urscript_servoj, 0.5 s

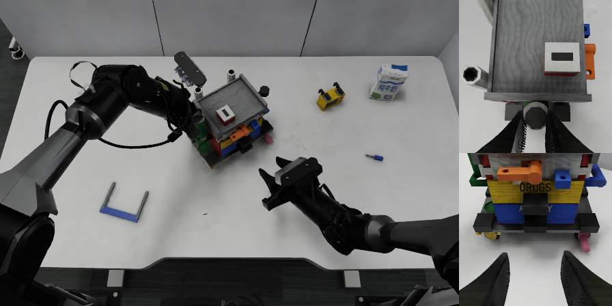R joints 42 94 -22 8 -43 -6, 294 -71 116, 72 54 -43, 60 -80 0, 40. L joints -22 97 -81 -20 52 46, 375 95 204, 29 -41 -87, -82 -57 0, 14. Camera -14 16 840, 43 1 -90, 2 -100 0
servoj([0.7384, 1.6333, -0.3909, 0.1369, -0.7430, -0.1130]) # right
rq_move(153) # right
servoj([-0.3836, 1.6941, -1.4066, -0.3435, 0.9074, 0.8014]) # left
rq_move(218) # left

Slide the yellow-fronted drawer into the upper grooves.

servoj([-0.3797, 1.6884, -1.3694, -0.3669, 0.8728, 0.8331]) # left
rq_move(255) # left
